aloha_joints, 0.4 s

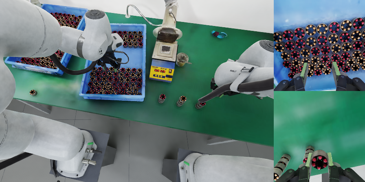R joints 7 -12 -15 -158 -6 144 14, 369 -354 123, -5 0 -100, -26 -97 1, 35. L joints -4 -6 -7 -151 -1 144 -9, 408 227 126, -3 1 -100, 1 -100 -1, 55. Camera -2 -3 831, 40 8 -91, 19 -98 0
[-0.062, -0.105, -0.124, -2.639, -0.013, 2.505, -0.157, 0.61, 0.128, -0.215, -0.264, -2.759, -0.098, 2.506, 0.245, 0.38]

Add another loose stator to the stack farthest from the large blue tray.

[0.024, -0.152, -0.019, -2.704, 0.004, 2.548, 0.026, 0.61, 0.176, -0.412, -0.222, -2.921, -0.145, 2.511, 0.160, 0.00]
